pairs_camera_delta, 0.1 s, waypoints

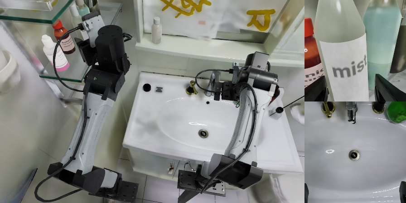R 307 -22 706, 9 12 99, 99 12 -10, 98. L -212 -202 562, -68 -59 44, 73 -55 40, 53. Camera 881, -1 -57 -82

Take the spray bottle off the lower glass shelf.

R: position x=+0 y=+0 z=+0 | L: position x=+0 y=-2 z=-3 rotation rx=+0.1 ry=+0.1 rz=+0.8 grip=-1
